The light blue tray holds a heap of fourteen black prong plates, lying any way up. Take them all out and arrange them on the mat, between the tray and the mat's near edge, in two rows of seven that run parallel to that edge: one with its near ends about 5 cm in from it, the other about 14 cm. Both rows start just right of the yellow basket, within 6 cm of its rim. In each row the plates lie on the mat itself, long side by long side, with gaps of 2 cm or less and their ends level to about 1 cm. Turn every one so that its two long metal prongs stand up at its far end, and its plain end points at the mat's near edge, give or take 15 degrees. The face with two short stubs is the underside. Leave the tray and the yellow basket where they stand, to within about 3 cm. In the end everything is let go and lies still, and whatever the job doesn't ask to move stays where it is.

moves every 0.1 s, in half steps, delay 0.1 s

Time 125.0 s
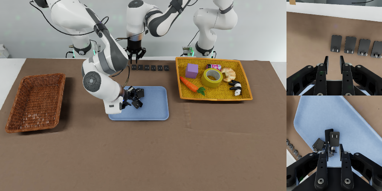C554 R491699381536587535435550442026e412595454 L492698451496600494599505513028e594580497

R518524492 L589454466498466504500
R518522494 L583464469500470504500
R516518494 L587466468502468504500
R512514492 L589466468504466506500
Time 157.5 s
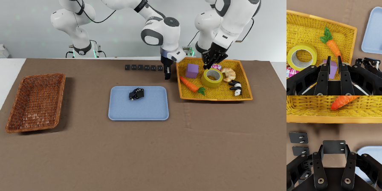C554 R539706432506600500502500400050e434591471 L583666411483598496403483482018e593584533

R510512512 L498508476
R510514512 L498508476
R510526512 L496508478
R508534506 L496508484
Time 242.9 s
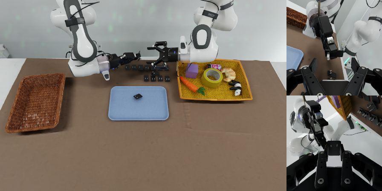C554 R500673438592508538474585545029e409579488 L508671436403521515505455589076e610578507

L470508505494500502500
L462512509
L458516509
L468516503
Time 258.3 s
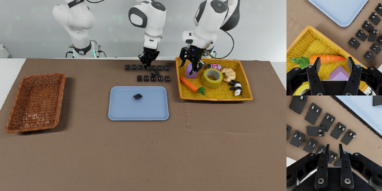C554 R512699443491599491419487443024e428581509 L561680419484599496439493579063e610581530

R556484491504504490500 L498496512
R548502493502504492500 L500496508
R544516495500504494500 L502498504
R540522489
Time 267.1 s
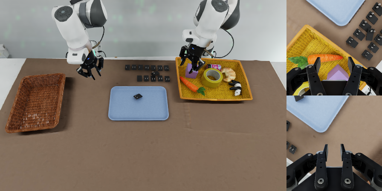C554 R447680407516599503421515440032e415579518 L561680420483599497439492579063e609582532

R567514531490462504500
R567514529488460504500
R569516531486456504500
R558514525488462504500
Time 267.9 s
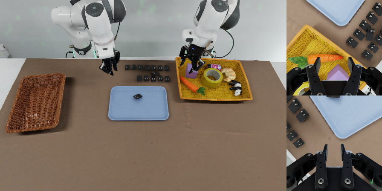C554 R468682417510599503448507415033e415580520 L561680420483599497439492579063e609582532

R575520529490456504500
R566518523492462502500
R576520525492458502500
R586522526494454502500
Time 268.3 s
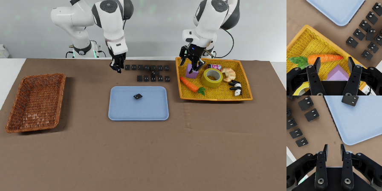C554 R475684422506600500462503408033e415580521 L561680420483599497439492579063e609582532

R576520519496460500500
R586524522498458500500
R592524524498454502500
R582524519498460500500
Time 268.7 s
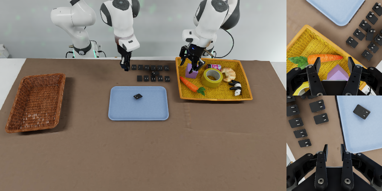C554 R484685427502600498482498402033e415580519 L561680420483599497439492579063e609582532

R590526526500458500500
R593528530500452500500
R582524525500460498500
R589528530500458498500
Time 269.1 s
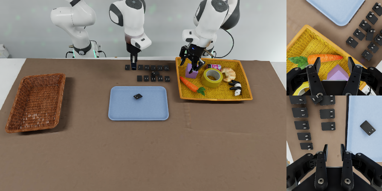C554 R494687431499600496501496400033e417579514 L561680420483599497439492579063e609582532

R595530532502454500500
R586528528502460500500
R593532534504456500500
R597538536504454500500
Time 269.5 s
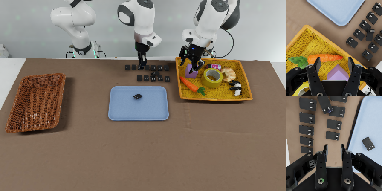C554 R502689434496600494518495402033e418579509 L561680420483599497439492579063e609582532

R587536532506460498500
R591546536508458498500
R591556536508456498500
R579550533508464498500
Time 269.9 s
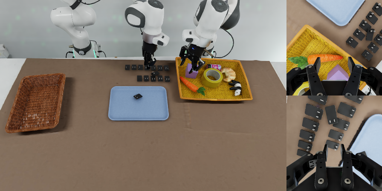C554 R511693437492599492540495408033e421579497 L561680420483599497439492579063e609582532

R567560531510472496500
R554564525510478496500
R544556521508484494500
R538540523508490494500
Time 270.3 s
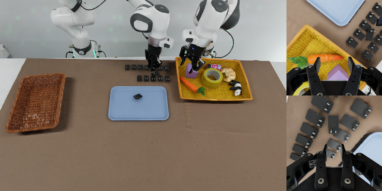C554 R517700439491599492552498415033e423582486 L561680420483599497439492579063e609582532

R534526521506494494500
R530514519504496494500
R528512516504496494500
R526512518504496494500
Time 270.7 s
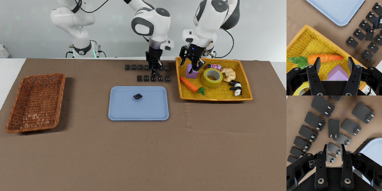C554 R518702439491599493554499416033e424583482 L561680420483599497439492579063e609582532

R524512516504496494500e510504494
R522522514504498494500
R514532510
R506534506
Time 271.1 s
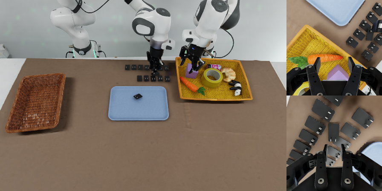C554 R520703440493600493555498417033e424583482 L561680420483599497439492579063e609582532

R502534502
R500532500
R498528502
R498526502
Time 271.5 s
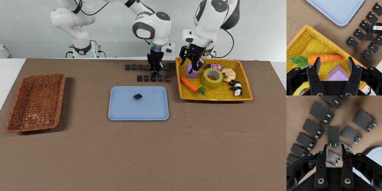C554 R521708441494600495556499417033e426585478 L561680420483599497439492579063e609582532

R498524502
R496522502
R496516504
R496510504
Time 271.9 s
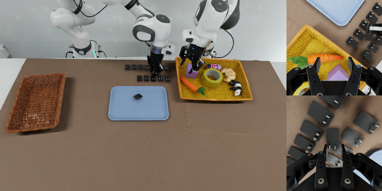C554 R521711441494600495555500417033e426586476 L561680420483599497439492579063e609582532

R496506504
R496504502
R494504502
R494502502
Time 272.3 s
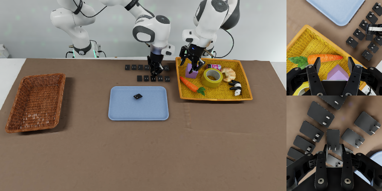C554 R521712441494600495555500417033e427586475 L561680420483599497439492579063e609582532

R494500500
R496498498
R496496496
R496496496
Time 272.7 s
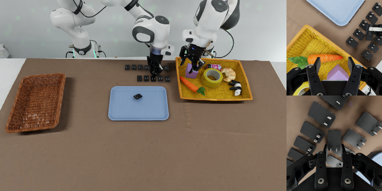C554 R521712441494600496555500417033e427586475 L561680420483599497439492579063e609582532

R496496498
R498496498
R498496498
R498496498
R498496498
R498498500
R496498500
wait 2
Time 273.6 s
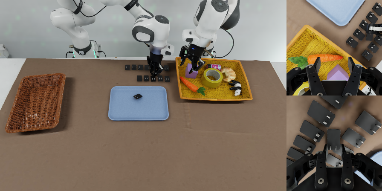C554 R521712441494600495555499417033e426586476 L561680420483599497439492579063e609582532

hold
hold
hold
R500500500500500500467
R500500500500500500467
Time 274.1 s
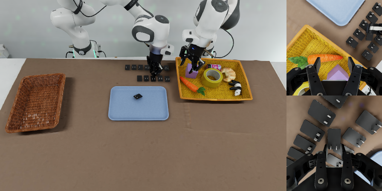C554 R521712441494600495555499417032e426586476 L561680420483599497439492579063e609582532

R500500500500500500468
R500500500500500500483
R500500500500500500485
R502500500500500500485
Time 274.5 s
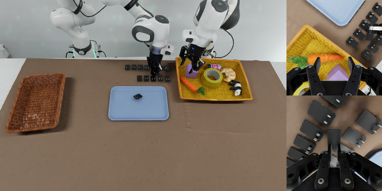C554 R521712441494600494555499417015e426585477 L561680420483599497439492579063e609582532

R502500500500500500485
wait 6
R502478502
R502454502
R494428496500508492490
R484408492502516486490
R456416473502520480490
R433432461502522478490
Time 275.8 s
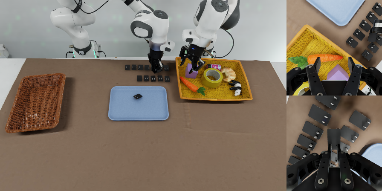C554 R522705440498600496551497414015e424583481 L561680420483599497439492579063e609582532

R427456459498522478490
R421472453498524478490
R421480451500524474490
R429486455502522476490
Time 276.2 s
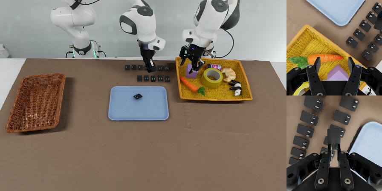C554 R512696433510599497536494407015e419579498 L561680420483599497439492579063e609582532

R433488455502520476490
R443488463504518476490
R454488471504516478490
R464488479504512480490
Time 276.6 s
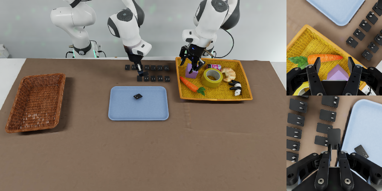C554 R502696426520598497524492403015e417578505 L561680420483599497439492579063e609582532

R482490492504506486490
R488490498504504486490
R492490500502504486490
R492490500502504488490
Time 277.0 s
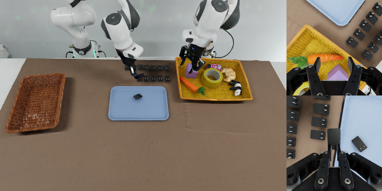C554 R495695421526596498516493401015e415578507 L561680420483599497439492579063e609582532

R492488500502502488490
R494488500502502488490
R496488500502500488490
R496490502502500490490
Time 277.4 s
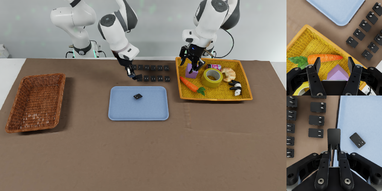C554 R493695419530595497511494401015e415578507 L561680420483599497439492579063e609582532

R500490504502500490490
R504490508502498492490
R508492512502496492490
R510492514500496494490
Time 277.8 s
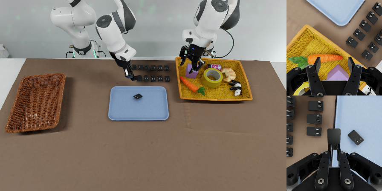C554 R491695417531595497509494401015e414578507 L561680420483599497439492579063e609582532

R510492514500494494490
R510492514500494494490
R508492510500496496490
R504494508
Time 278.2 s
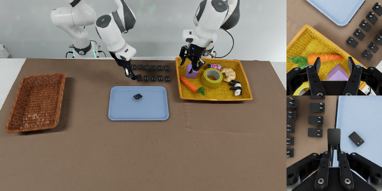C554 R492694418533594498510494401015e414578508 L561680420483599497439492579063e609582532

R502498504
hold
hold
hold
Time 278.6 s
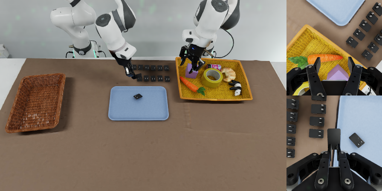C554 R492693419534594498511494401015e413578509 L561680420483599497439492579063e609582532

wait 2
R500502504500492502490 L500500500500500500485
R500504506498484502490 L500500500500500500485
R500504508494474506490 L500500500500500500486
R500506510490466508490
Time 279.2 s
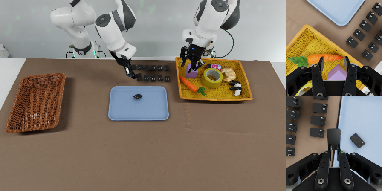C554 R492694420533594499516493402015e413578509 L561680420483599497439492579048e609582532

R498506512488460510490
R496508512488458514490
R492508512488456514490
R492508512486454514490
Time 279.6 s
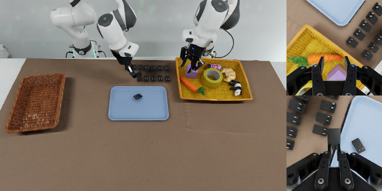C554 R492694422531595500535489407015e413578509 L561680420483599497439492579048e609582532

R492508512486454514490
R492508512488454514490
R490508512488454516490 L474508492
R490508512488454516490 L448514481502498500500
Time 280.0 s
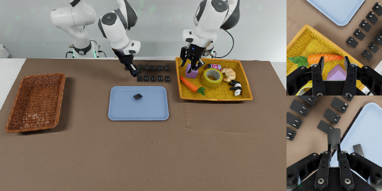C554 R492695424526597500556485419015e413578509 L561680420483599497439492579048e609581531

R492508508490458514490 L424520473504498498500
R494506506492462512490 L407522464506498498500
R494506504492466510490 L397522458508498498500
R494504500494476508490 L417518461508498498500
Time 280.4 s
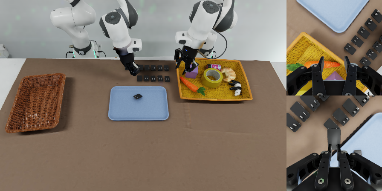C554 R491696427521598501573485433015e413578510 L552682418484599496438493578048e608580526

R494506500494476508490 L417518461508498498500
R494506500494474510490 L417516459508498498500
R494508502494472510490 L407516456506498498500
R496508500496476510490 L423512461506498500500
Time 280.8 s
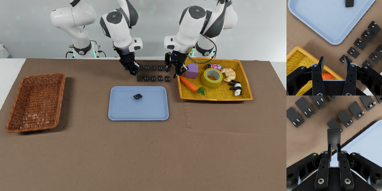C554 R491697427519598501580485441015e413578510 L542684415486599498437493577048e605578516

R496508500496476510490 L421516459506498500500
R496510500496474510490 L419518455506498500500
R498510500496472508490 L409520452506498500500
R500510498496476508490 L421518459508498500500
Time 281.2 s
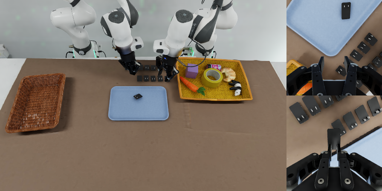C554 R490697429516599501587487453015e413578510 L530687411488599498436494576048e602578504

R500512496496476508490 L419522459508498500500
R500514496496474508490 L417524457508496500500
R500516496498470510490 L409526454508496500500
R500516496498476508490 L421522461508496502500
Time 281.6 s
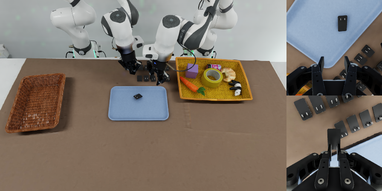C554 R490698430513599501593488464015e412578510 L519690406490599499435494575048e599580491

R502516494498474508490 L419530463508498502500
R504518494498472508490 L419538465508498502500
R504520494500470510490 L413546464508496500500
R506518494500476508490 L427536471508496502500
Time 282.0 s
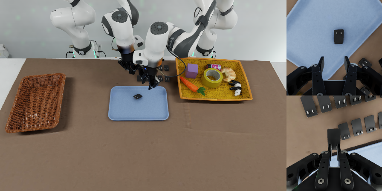C554 R489699431510599501597490477015e413578509 L509695402491600499433494574048e596584479

R508520492500472508490 L440550473508498502500
R510520490500466508490 L458560475508498500500
R510518488500472508490 L472548478506498500500
R512524488500478506490 L480528482
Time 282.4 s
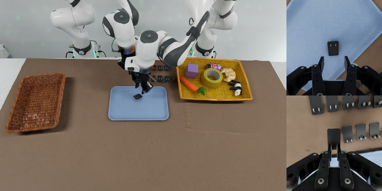C554 R488701431507600501599493490015e413578508 L501703401491600502433493574048e592589470

R514528486502480506490 L486510482
R514524486502484504490 L492496482
R516520484500490504490 L494492484
R518512482500494502490 L496494486
